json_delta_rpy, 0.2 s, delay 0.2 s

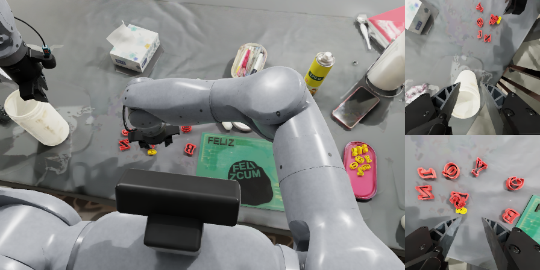R 334 146 48, 0 -1 -100, 30 -95 1, 39. L 368 428 229, 0 0 -100, -92 -39 0, 39. Camera 5 -28 864, 42 5 -90, 12 -99 0

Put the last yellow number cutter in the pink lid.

{"right": {"position": {"x": 0.0, "y": 0.7, "z": -0.7}, "rotation": {"roll": 0.0, "pitch": 0.2, "yaw": 0.0}, "grip": 0.49}}
